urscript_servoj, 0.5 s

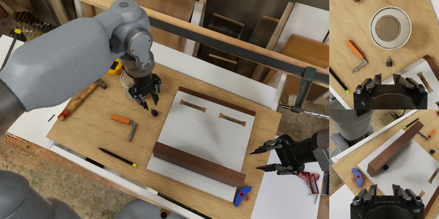R joints -88 -57 59 92 75 29 -85, 371 -156 511, -18 42 -89, 67 72 20, 37. L joints 86 71 -43 -92 104 16 -78, 412 177 469, -10 -18 -98, 87 -50 0, 29. Camera 167 18 1161, 34 15 -93, 42 -91 0
servoj([-1.5285, -0.9885, 1.0342, 1.6082, 1.3064, 0.4983, -1.4775]) # right
rq_move(162) # right
servoj([1.4944, 1.2316, -0.7542, -1.5994, 1.8238, 0.2762, -1.3623]) # left
rq_move(183) # left

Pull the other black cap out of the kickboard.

servoj([-1.5813, -1.1309, 1.1632, 1.6272, 1.2020, 0.6583, -1.4685]) # right
rq_move(164) # right
servoj([1.4906, 1.2461, -0.7391, -1.5993, 1.8107, 0.2903, -1.3586]) # left
rq_move(181) # left
